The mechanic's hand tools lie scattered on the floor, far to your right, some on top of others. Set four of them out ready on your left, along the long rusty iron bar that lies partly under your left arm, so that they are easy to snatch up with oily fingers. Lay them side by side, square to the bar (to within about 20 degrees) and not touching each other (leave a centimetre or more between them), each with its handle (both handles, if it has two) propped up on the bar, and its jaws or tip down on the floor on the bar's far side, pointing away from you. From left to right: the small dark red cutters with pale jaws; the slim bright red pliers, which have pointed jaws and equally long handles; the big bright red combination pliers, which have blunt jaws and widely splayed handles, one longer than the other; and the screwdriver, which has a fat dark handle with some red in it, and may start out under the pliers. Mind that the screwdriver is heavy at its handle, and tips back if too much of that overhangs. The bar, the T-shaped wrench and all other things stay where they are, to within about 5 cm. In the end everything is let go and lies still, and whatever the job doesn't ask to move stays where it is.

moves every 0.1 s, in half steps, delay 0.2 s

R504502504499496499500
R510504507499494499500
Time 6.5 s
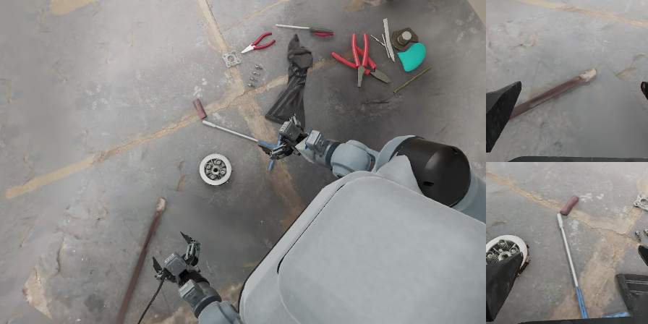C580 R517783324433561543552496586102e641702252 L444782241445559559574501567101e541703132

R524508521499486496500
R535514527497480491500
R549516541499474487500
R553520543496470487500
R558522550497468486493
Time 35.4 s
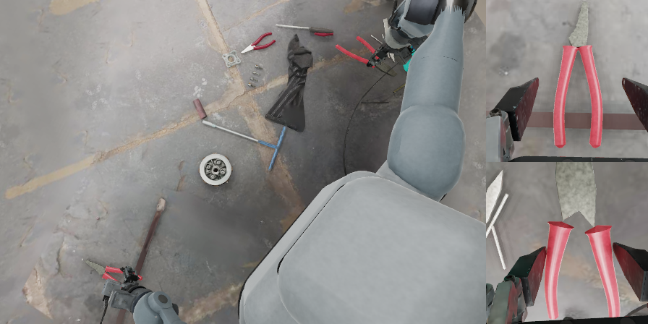C580 R616819397492599506437500422063e596664356 L399815210442580515530503595074e499719136

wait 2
R494500497500506500490 L504500504500502500500
R487500493501510499490 L508498509500504500500
R472498483500522500490 L517496517501508501500
R459496473499532501490 L525494526500512503500
R452496468500536500490 L529494530499512501500
R448496467501538501490 L529492533500514503500e487488487
R442496464500540503490 L531490531500514503500e487486484
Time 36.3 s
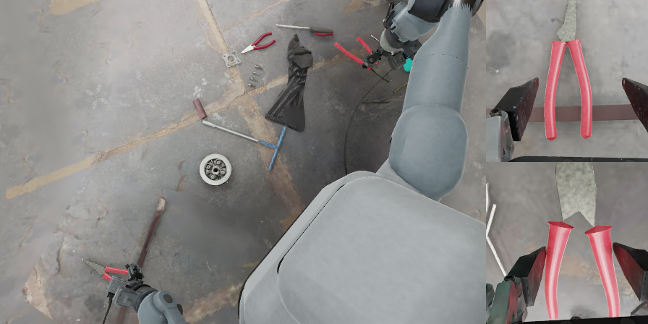C580 R611818393497600509422503438063e598659356 L404815215443580519536503593074e499718135

R447496463499540501490 L532492530499514501500
R447496466499538501490 L532492533501514501505
R445496467500538503490 L531492531501512501505
R447496466500538503490e523494492 L532494530500512503500
R447496466499536501490e520496492 L532492533500514503500
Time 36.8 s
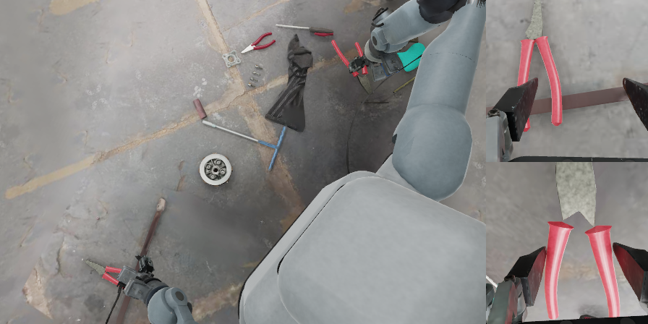C580 R600817386500599511405504470063e601654355 L411813222444579526547504588078e498716132

R445496467499538501490 L531492531501514501500
R444496471500538503490 L531492531501514501500
R447496468499538501490 L531492531500512503500
R449494468500538500490 L532492533501512501500
R449496468500536500490 L532492533501514501500
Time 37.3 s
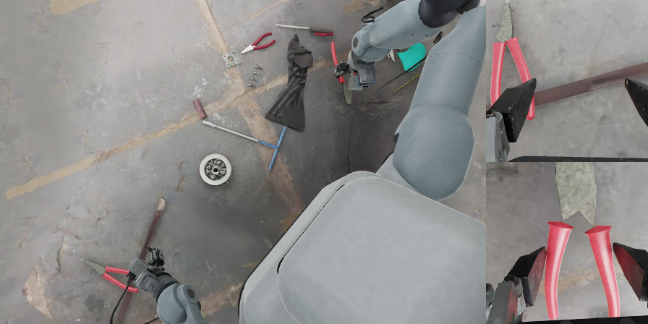C580 R589816378504599509400504506063e604653354 L419812229446578532556505582079e497714131

R449496466499536501490 L531492531500514503500
R451496467497536500490 L531492531501514501505
R451496467499536499490 L532492533501514501505
R448498467500536500490e496514501 L528490531500512503500
R451498464499538501490e500516500 L531490534501512501500
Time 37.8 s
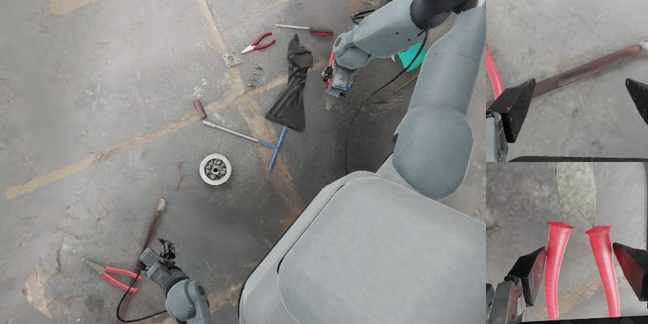C580 R578814371508599507409505540063e602654354 L427810237449577539566505575082e496714131

R454496464499538501490 L529490533501514501500
R454496467499536499490 L529490533501514501500
R449496466497536500490 L529490533501514501500
R451496467499538501490 L531490534501514501500
R455498469500538500490 L529492533500512503500
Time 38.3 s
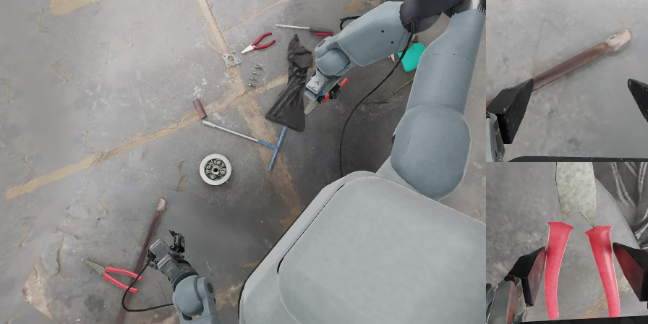C580 R567813363511599503429506570063e600657355 L435809244454576545574505567083e494714131

R452498466499536499490 L531492534503512503500
R449496466497536500490 L531490534503514503505e480500503
R451496467499538501490 L531490534501514501505e479500504
R455496469499538501490 L528488534501512501500
R454496467499536501490 L529490533501512501500
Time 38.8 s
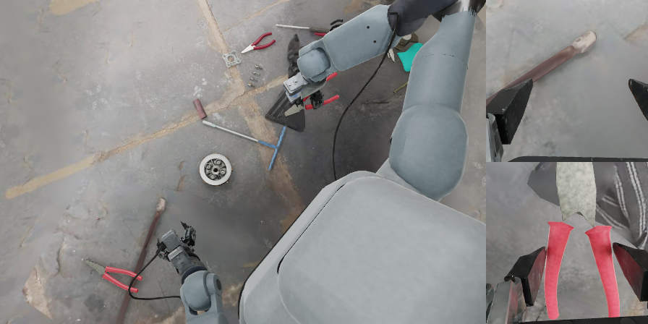C580 R556812355512599498459506591063e596661356 L443807252458576550581506559087e492714132

R452496468499536501490 L531490534501514501500
R452496466497536500490e456496512 L531490534501514501500
R454496467499536499490e446488514 L531490534503514503500
R456494473500536500490 L531492531503514503500
R456496473500536500490 L531492531501512501500
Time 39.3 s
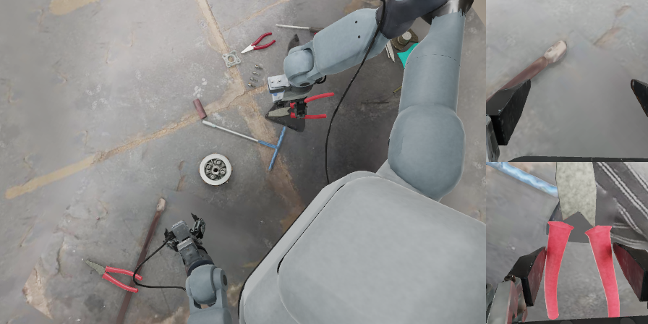C580 R544811347510599493493508599063e591663357 L451805259463575555587507549087e489715133

R456496467499536501490e473504504 L529490533501512501500
R452496466499536501490 L531488534503514500505e477506511
R456494470500536500490 L531490534501514501505e476504513
R452496468499536501490 L529490533503514503505
R454496464496536501490e467500504 L531490534503512503500
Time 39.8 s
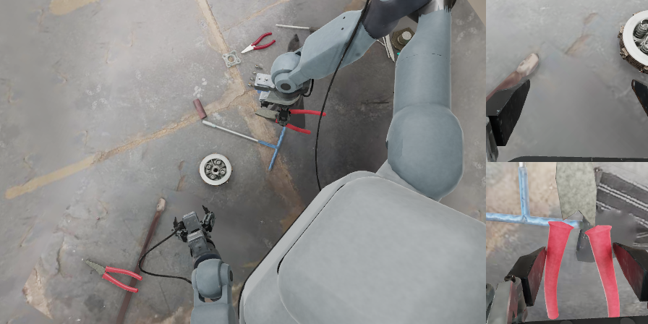C580 R534810340507599490528508596063e584663358 L459804266469574560592507539091e486717136

R455496466499538501490e462496504 L531490531501512501500
R455494471500536500490 L532490533503514500500
R456494467499536501490 L531490534503514500500
R452494466499536501490 L529492533501512501500
R455496463499536501490 L529492533501512501500
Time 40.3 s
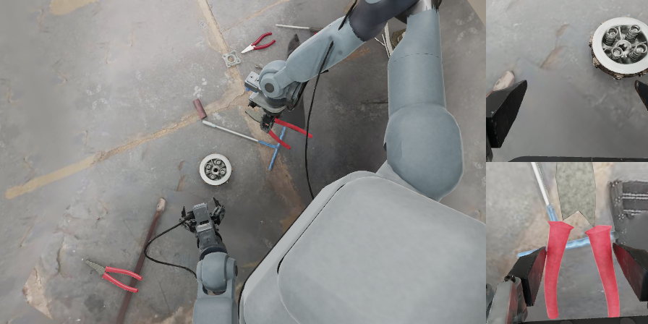C580 R522809333501599487560509579063e579665358 L467802274476573564596507528093e483719139

R452496463499536501490 L531492531501514501500e474506520
R455496463499538501490 L529492533503514503500e473506521
R455494463497538503490 L528492531503512503500
R456494461497536503490 L529494530501512501505
R456494461499536501490e503542492 L531494531501514501505
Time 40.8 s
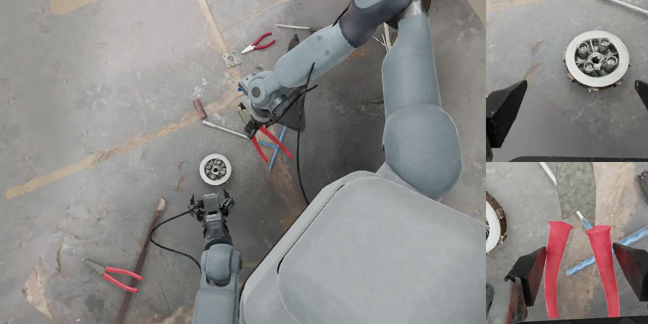C580 R511808325495599487584511553063e576670358 L475800282482572567598508517093e479721144

R455494460497538500490e507552487 L529492530501514501500
R454494459496538501490 L529492530501512501500
R452496460497538503490 L531492531501512501500
R452494460497538503490e503556480 L531494531503512500500e474506528
R456494461499536501490e510566476 L528494531503514500500e470506529
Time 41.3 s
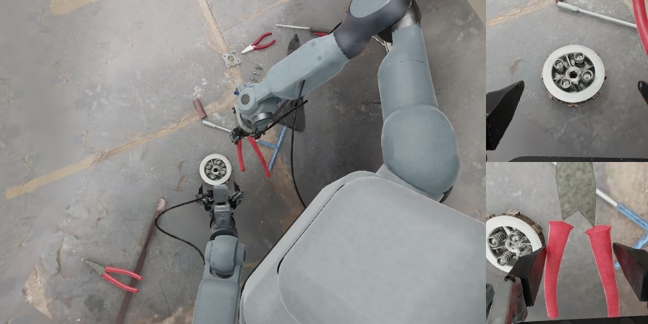C580 R500806318490599490597512520063e575679355 L483799289490571570599508506097e477723149

R456494461497534503490 L527494530501514501500
R466494466497524503490 L522500528500510503500
R478496477499516501490e509540480 L522506531501508501500
R490498487499508501490e519540479 L513520527501506501500
R496500487 L503528523e487508530
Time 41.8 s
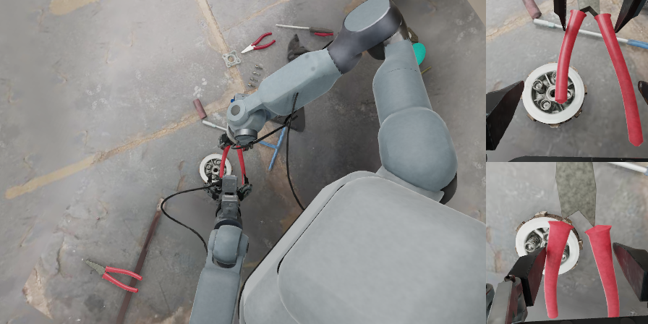C580 R492805313487599493599512495063e575689352 L490798296497570571600508496097e473726155

R499498493 L498526516e486504523
R497498494 L497520514
R497498494e519532482 L498518513
R497498494e523538478 L497516511
R499500490 L499514510
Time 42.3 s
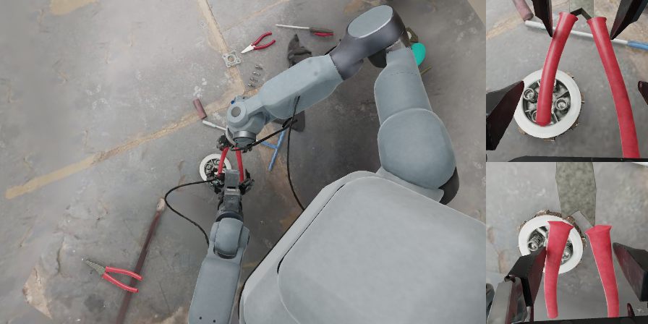C580 R492805312487599494599513494063e578693349 L491804300498570571600508495097e472728160

R497498494 L499512510
R496498496 L501512510
R497498494e511526483 L499512510e489500514
R497498494e516530479 L499506507e484498513
R497498489 L496502504501500501460
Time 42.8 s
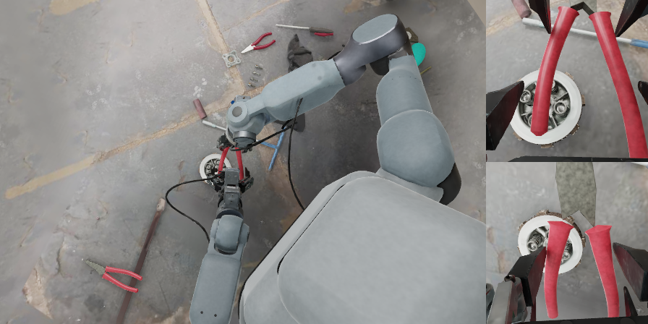C580 R492806312487599493599513494063e581698347 L491807302498570571600508495097e472729163

R494498491 L499502501500500500460
R494498494 L497502500500500500460
R499498493e507518487 L494502500499500501460
R499498493e507518487 L496502501499500501460
R497498491 L496502499499500501460
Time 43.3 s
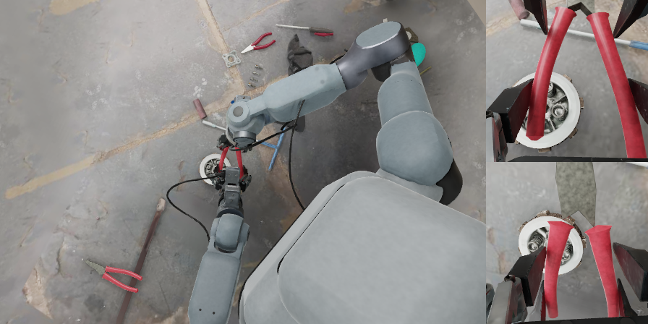C580 R492805312486599493599513493063e583701344 L491807303498570572600508495081e471729164

R497498491 L496500499
R497498491 L494502500
R497498491 L494502500
R497498491 L494500500
R499498493 L496502499
R497498494 L497502500
R497498494499498499530 L496500501
R497498494499498499530 L494502500
R499492499499500501526 L496500501
